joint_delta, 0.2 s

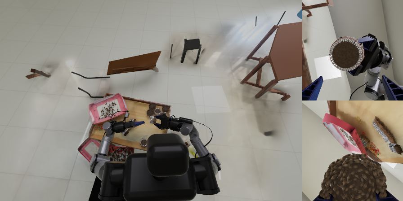R joints -12 -31 16 -116 -73 50 -2, 375 -3 205, 43 79 -42, -74 4 -67, 49. L joints -18 33 -10 -70 131 78 118, 357 79 209, 20 -98 7, -21 3 98, 87. Camera 27 40 1240, 45 -3 -89, -5 -100 1

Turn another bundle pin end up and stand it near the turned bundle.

R511509495495483494510489 L500500500500500500500501
